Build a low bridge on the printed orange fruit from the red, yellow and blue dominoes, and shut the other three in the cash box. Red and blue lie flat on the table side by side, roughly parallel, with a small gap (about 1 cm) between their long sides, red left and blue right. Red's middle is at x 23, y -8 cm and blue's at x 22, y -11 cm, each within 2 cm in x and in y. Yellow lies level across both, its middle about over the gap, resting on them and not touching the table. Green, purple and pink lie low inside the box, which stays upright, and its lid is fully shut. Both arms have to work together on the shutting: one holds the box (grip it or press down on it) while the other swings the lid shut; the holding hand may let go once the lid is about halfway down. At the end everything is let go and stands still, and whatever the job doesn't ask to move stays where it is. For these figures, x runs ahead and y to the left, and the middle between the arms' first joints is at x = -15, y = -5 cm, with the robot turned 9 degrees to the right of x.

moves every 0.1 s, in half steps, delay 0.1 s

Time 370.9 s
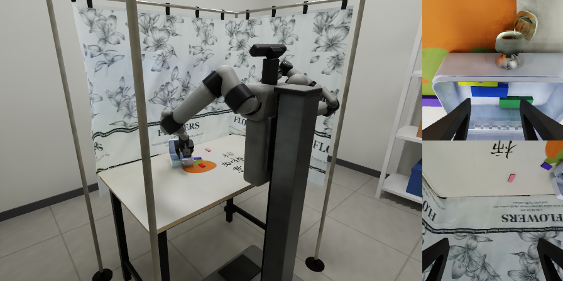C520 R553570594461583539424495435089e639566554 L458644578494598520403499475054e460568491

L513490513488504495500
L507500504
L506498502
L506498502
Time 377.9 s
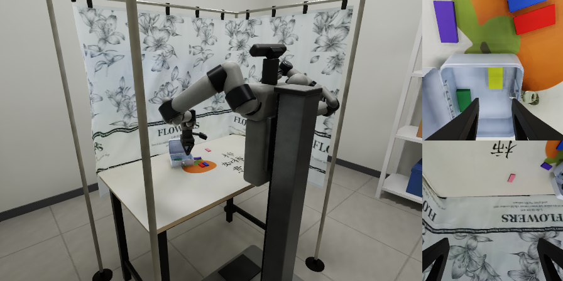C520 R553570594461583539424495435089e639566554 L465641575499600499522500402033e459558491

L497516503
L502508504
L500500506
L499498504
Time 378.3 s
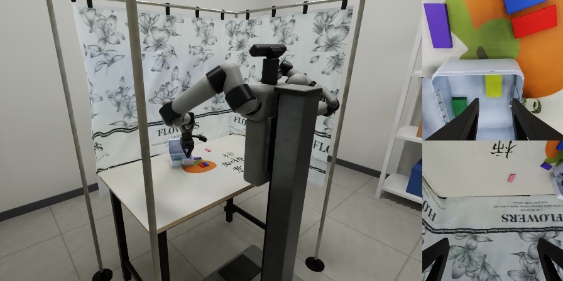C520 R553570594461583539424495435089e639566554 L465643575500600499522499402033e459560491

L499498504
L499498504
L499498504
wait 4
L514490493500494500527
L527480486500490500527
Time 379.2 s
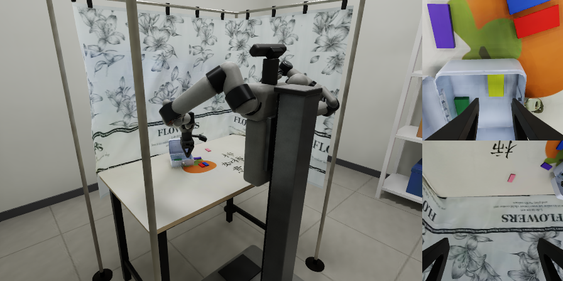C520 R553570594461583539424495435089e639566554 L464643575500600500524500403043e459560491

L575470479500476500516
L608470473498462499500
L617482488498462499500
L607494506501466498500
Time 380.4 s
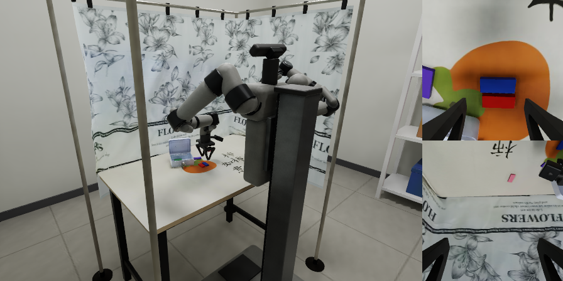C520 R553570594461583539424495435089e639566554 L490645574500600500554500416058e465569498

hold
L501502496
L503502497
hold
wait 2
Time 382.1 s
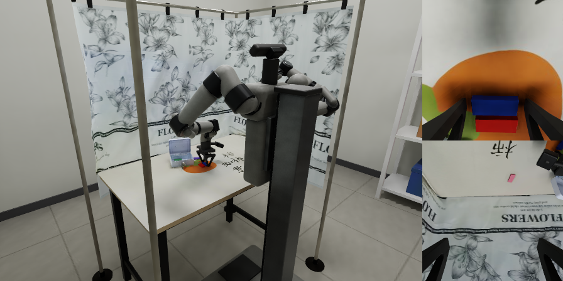C520 R553570594461583539424495435089e639566554 L490655573500600500553500415049e467574498

L499500502500500500487
L500500500500500500494
L500500500500500500494
L500500500500500500494
L500500500500500500504
hold
L500498500
L500494500
L505494504
L509498505
L512498505
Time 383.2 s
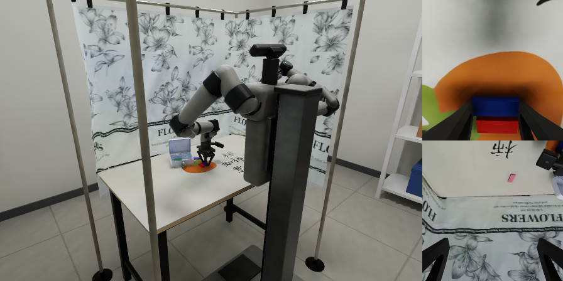C520 R553570594461583539424495435089e639566554 L491654574500600500552500415043e467574498

L507500501
L500502497
L497502497
L497502497498498499514
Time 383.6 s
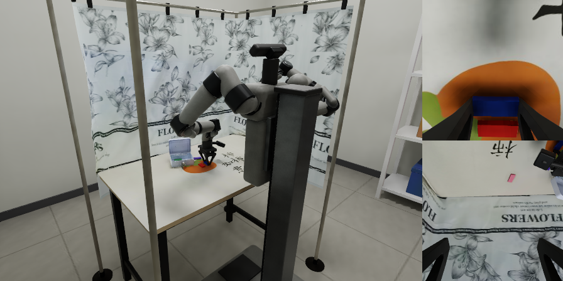C520 R553570594461583539424495435089e639566554 L492654574500600501552501415043e468574499

L497500497498498499512
L497498497499498502508
hold
L498482499
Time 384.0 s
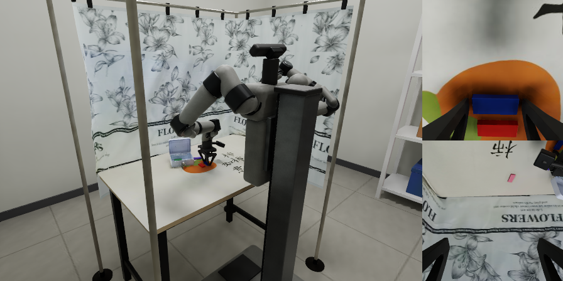C520 R553570594461583539424495435089e639566554 L492654574500600500553500415053e467573499

L498464499
L466434503500512500500
L432418503500524500500
L382438503500532503481
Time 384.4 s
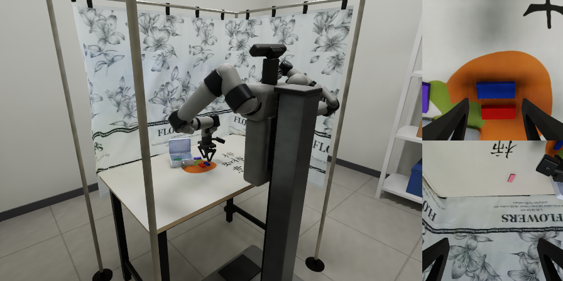C520 R553570594461583539424495435089e639566554 L488645574501600499545499410053e464567497

L363458508503538503481
L389488498499530502489
L417506490497520500500
L464516496498512499500
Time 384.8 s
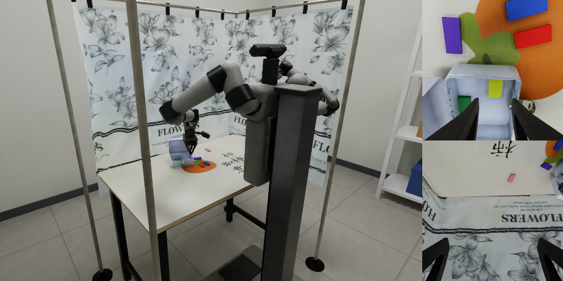C520 R553570594461583539424495435089e639566554 L466640575499600500524500403033e459558491

L489520501
L500520500
L505512504
L505502507
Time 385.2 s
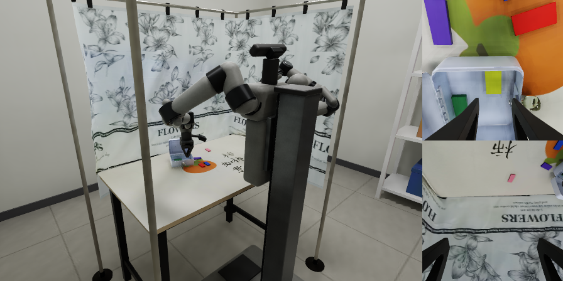C520 R553570594461583539424495435089e639566554 L464643574500600499523499403033e459559490

L502500507
L500500506
L502500504
L502500504
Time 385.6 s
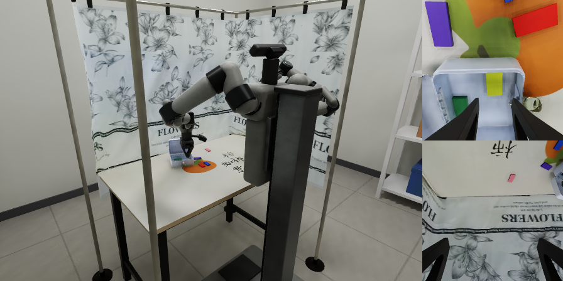C520 R553570594461583539424495435089e639566554 L464643575500600499522499403033e459559491

L502500504
hold
hold
hold
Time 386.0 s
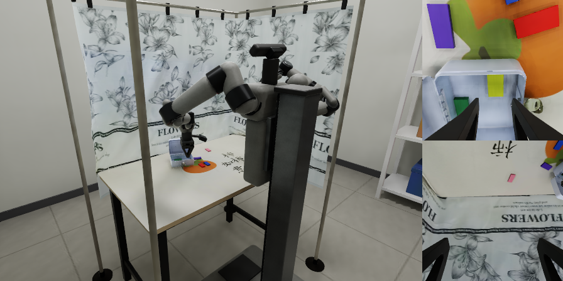C520 R553570594461583539424495435089e639566554 L465643575500600500522500402033e459560491

hold
L502504501
L502510501500496500500
L504528501
L503544500
L503546497
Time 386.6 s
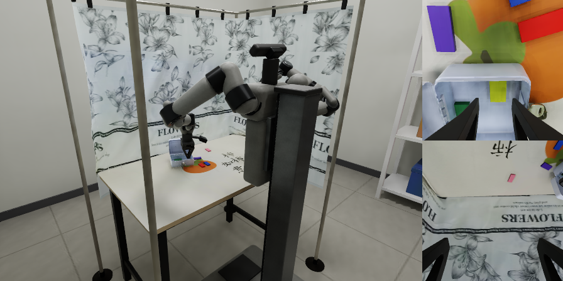C520 R553570594461583539424495435089e639566554 L465647576500600500523500403033e460562492

L503540497
L504522501
L506510500
L503504500
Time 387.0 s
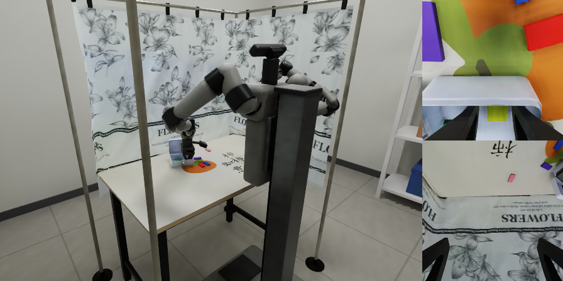C520 R553570594461583539424495435089e639566554 L465653575500600500524500403033e461565493

L500504500
L501504498500498500479
L500504497500498500479
L501502498500500500488
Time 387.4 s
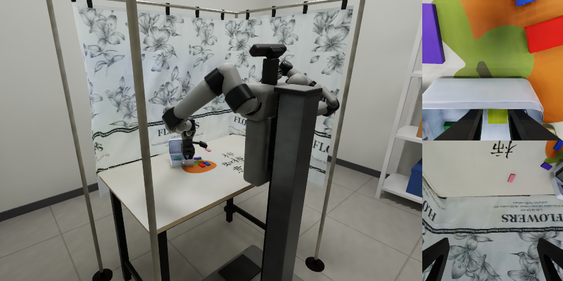C520 R553570594461583539424495435089e639566554 L465653575500600500524500403019e461565493

L501502498500500500494
L500490497500498500494
L500480497500498500494
L501448498500500500504
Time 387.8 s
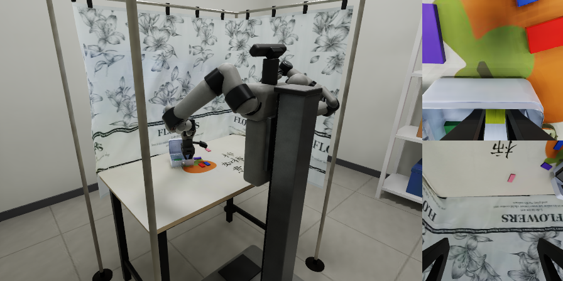C520 R553570594461583539424495435089e639566554 L466652576500600501524501403019e461564492

L497422497
L495420496
L500438494499496502500
L540468487497480500500
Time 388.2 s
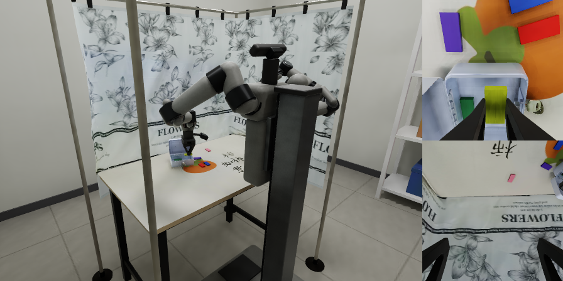C520 R553570594461583539424495435089e639566554 L466638577499600502524502403019e459559491

L579488480497468500500
L611508476497466497500e516538518
L622512482500466497500e524550531
L584540487498478496500
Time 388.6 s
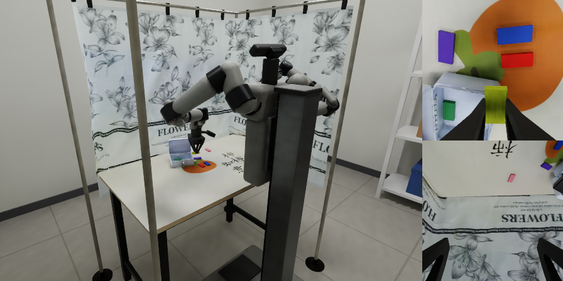C520 R553570594461583539424495435089e639566554 L482638572498600501549502413019e461563493

L549562491498492496500
L510560498
L501550496
L503524500
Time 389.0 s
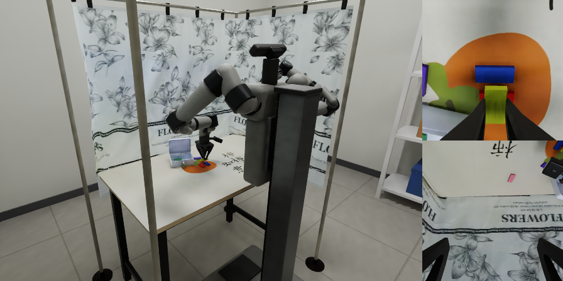C520 R553570594461583539424495435089e639566554 L488649571499600500553500415019e465570495

L506506502
hold
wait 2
L500500500500500500490
hold
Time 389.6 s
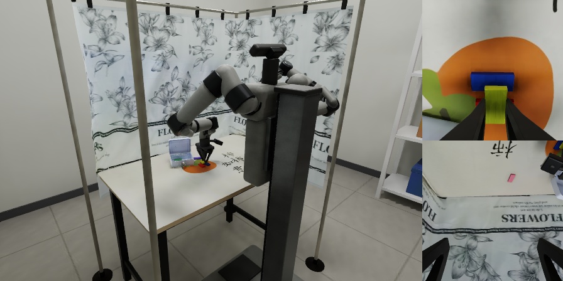C520 R553570594461583539424495435089e639566554 L489650571500600500552500415019e465572496

L499504502500500500504
L497506503
L496512502
L496516502500500500490
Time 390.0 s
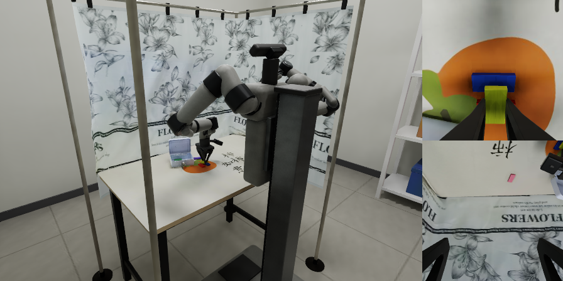C520 R553570594461583539424495435089e639566554 L488651572500600500552500414019e466572496

L499512502
L500506500500498500504
L499498502502498501514
L499498502500498500511
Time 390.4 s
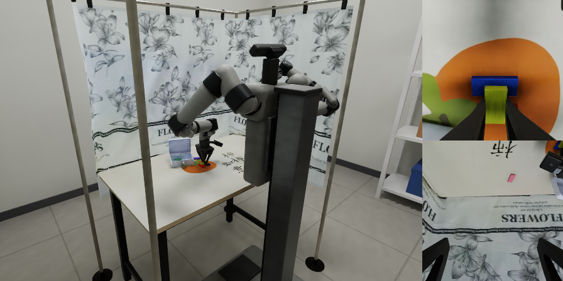C520 R553570594461583539424495435089e639566554 L488652572500600500551500414021e466573496

L498498499500498500507
hold
L498482499
L497466497500502500500
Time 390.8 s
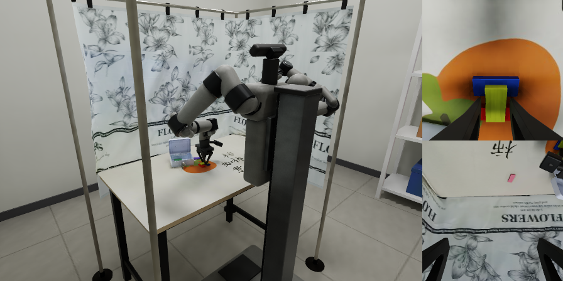C520 R553570594461583539424495435089e639566554 L488652572499600500552500414029e465571496

L498458499502526504540
L494464495501546508540
L493484486500570513532
L492494491500582516512
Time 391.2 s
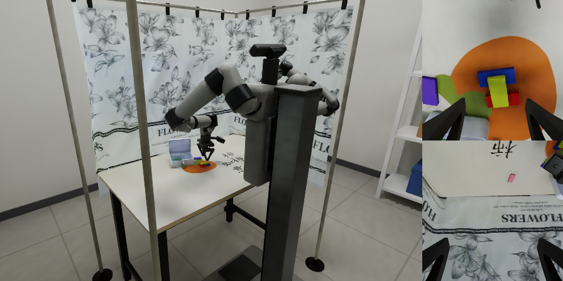C520 R553570594461583539424495435089e639566554 L490645573496600503522504403069e463564495

L489500491501588517500
L488498495503588518500
L480500496505586519500
L483500496503586518500e494470492
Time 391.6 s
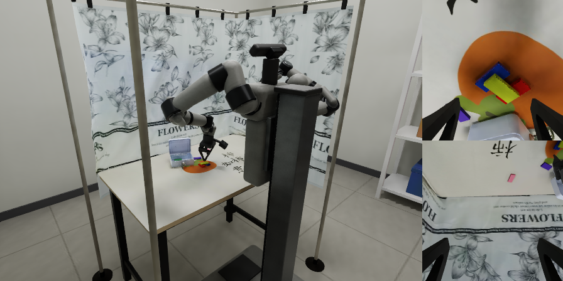C520 R553570594461583539424495435089e639566554 L490644572489599511458506410071e460555493

L487500497503582515500e497476495
L488500495503578515500
L487500500504552511500
L493504499500528506500
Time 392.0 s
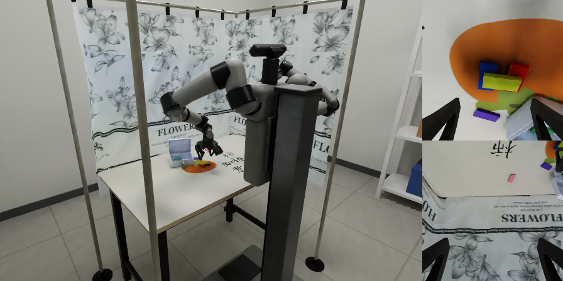C520 R553570594461583539424495435089e639566554 L488644572487597520418501443071e460551493

L494510500500510503500
L501514498
L501510498
L501506498
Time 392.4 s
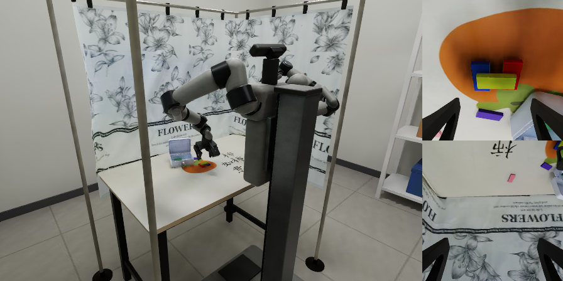C520 R553570594461583539424495435089e639566554 L488645572487597521415500448071e460550493

L500506497
L500506497
hold
hold
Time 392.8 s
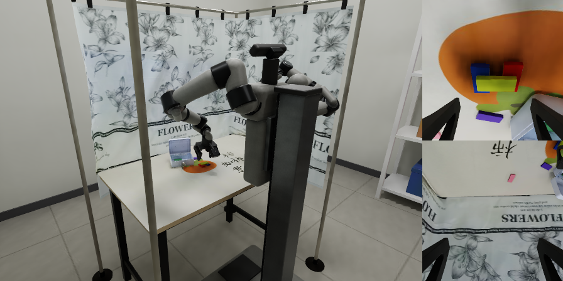C520 R553570594461583539424495435089e639566554 L488646572487597521415500448071e460550494

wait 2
L501506498
L502512494
L504528493
L504540493
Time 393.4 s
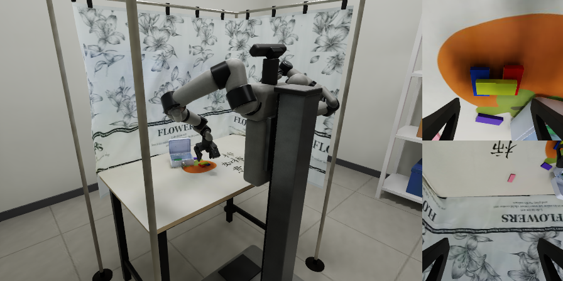C520 R553570594461583539424495435089e639566554 L488648571487597521415500447071e460552494

L504534495498500499491
L504522498498502499491
L503508503500502500488
L502500501500500500494
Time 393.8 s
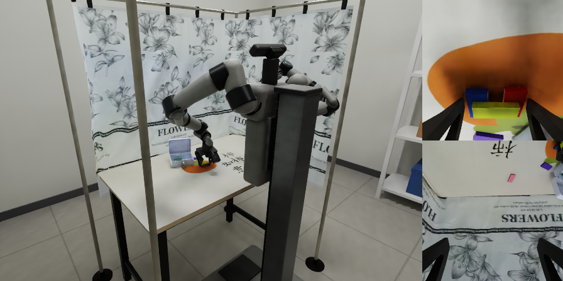C520 R553570594461583539424495435089e639566554 L488654571487597521415500447060e461555494

hold
hold
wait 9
L500500500502500501510
L500500500500500500510
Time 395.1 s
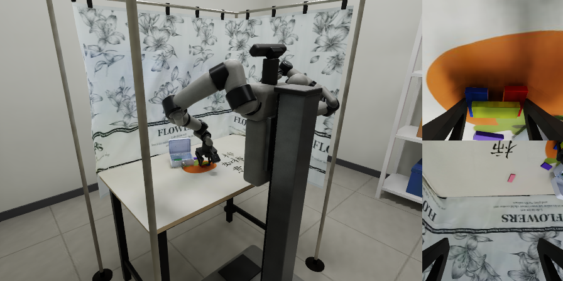C520 R553570594461583539424495435089e639566554 L488654571487597521415500447059e461555495

L503498500500500500507
hold
L499480502
L499462502
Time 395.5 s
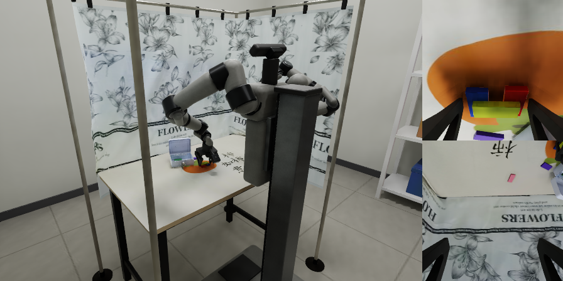C520 R553570594461583539424495435089e639566554 L489653571487597521415500448065e461554494

L490442515500476497500
L477430530498452496500
L469450552500428494474
L468476557498414493474e509548518
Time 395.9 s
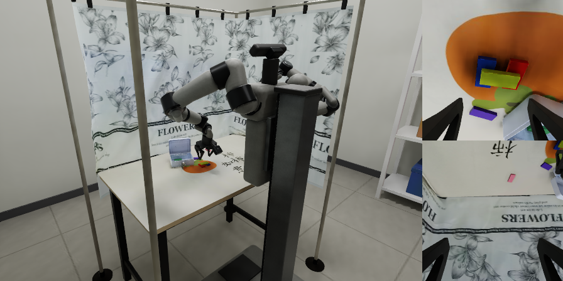C520 R553570594461583539424495435089e639566554 L485641576484597516434502425056e461554495

L474500556496408489484e518568531
L486512551496408486500
L485510552495412488500
L485502558496416489500
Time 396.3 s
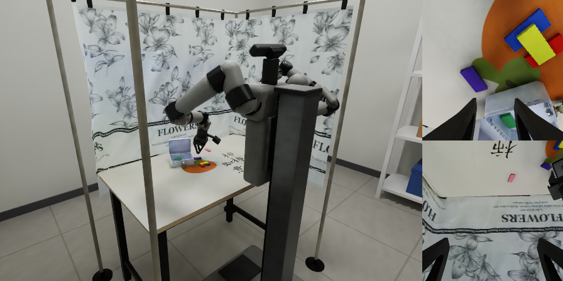C520 R553570594461583539424495435089e639566554 L478641587484599502494501400038e465562501

L495506543498444493500
L504512524500470494500
L505522507500488497500
L499526502
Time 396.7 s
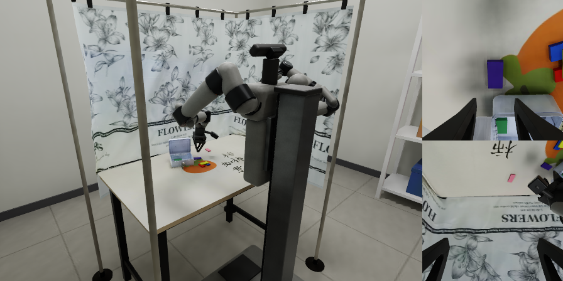C520 R553570594461583539424495435089e639566554 L478643592488599497522500402038e470567509

L497516503e504494508
L498506506e502488510
L499498504
L498494506
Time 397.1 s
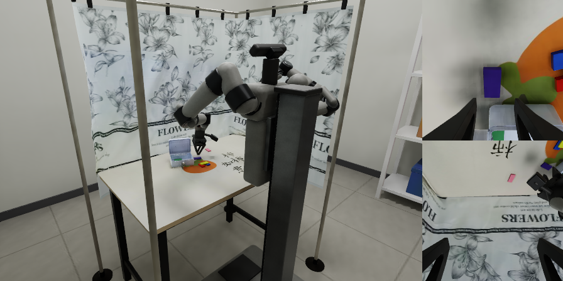C520 R553570594461583539424495435089e639566554 L478646592488599497523500403038e470567509

hold
hold
L500506503
L500512503
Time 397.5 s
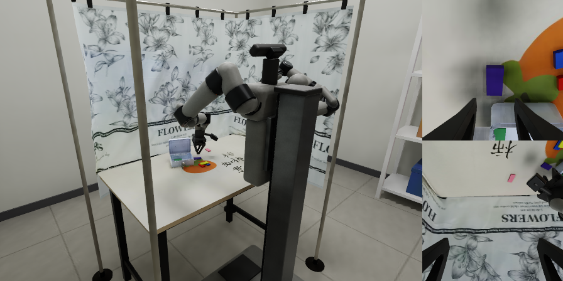C520 R553570594461583539424495435089e639566554 L478646593488599498523500403038e471567510

L502530501
L502544501
L504544498
L503534500
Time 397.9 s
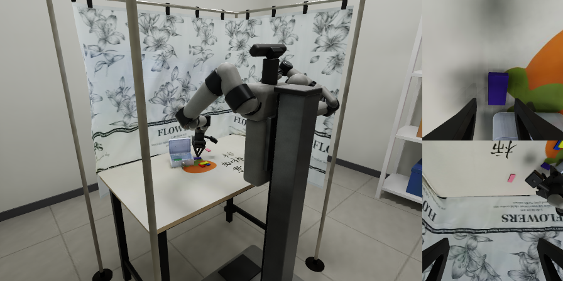C520 R553570594461583539424495435089e639566554 L477652593488599497524500403038e472569511

L503518503
L500508503
L502504501500502500474
L500502503500500500474
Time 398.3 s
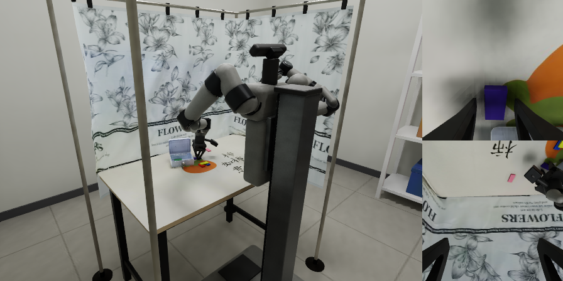C520 R553570594461583539424495435089e639566554 L478654593488599497523500403028e473571511

L500502503500500500484
L499502502500500500494
L499502502500500500494
L498502499500500500494
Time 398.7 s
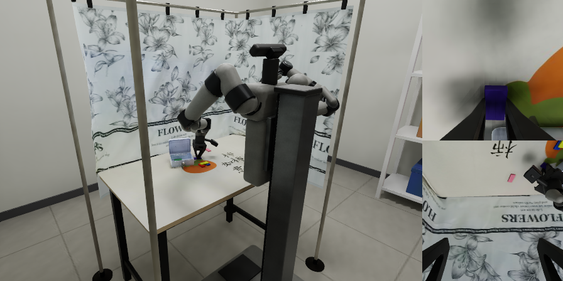C520 R553570594461583539424495435089e639566554 L478654593488599497523500403019e473571511

L500502500500500500504
hold
L500490500
L498480499
L498448499
L498418499
L493402502
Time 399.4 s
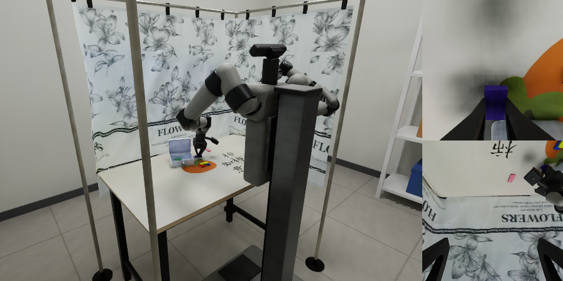C520 R553570594461583539424495435089e639566554 L479647593489599498523500403019e471568510

L493404499
L494406495
L493404496
L494408500e487428497
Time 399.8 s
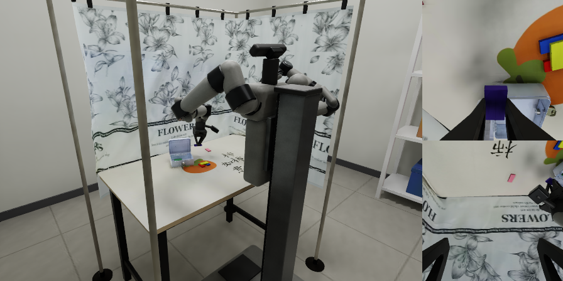C520 R553570594461583539424495435089e639566554 L479629593488599497522500402019e468558509

L494416500e490426499
L489444483500500503490
L487472463
L455502413497498500504
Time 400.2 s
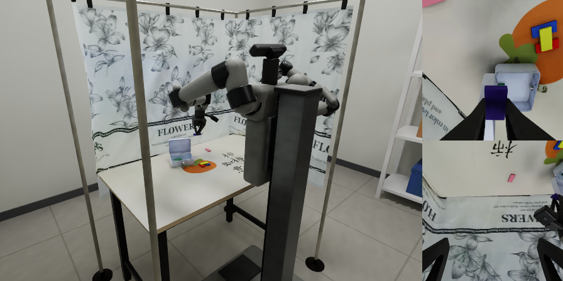C520 R553570594461583539424495435089e639566554 L478617592488599499522501402019e464547504

L427508379e453458391
L395532386e461468391
L381550411
L405566467
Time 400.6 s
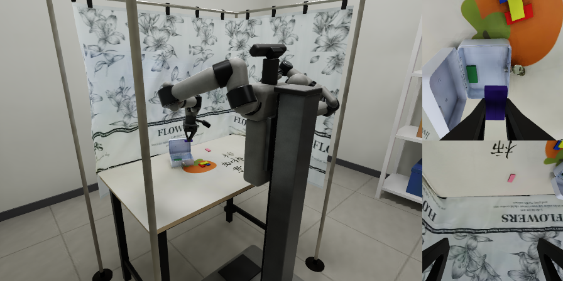C520 R553570594461583539424495435089e639566554 L461623572488599498522500402019e458545491

L430578506
L471578522501500498490
L503574521
L512554510501502498504
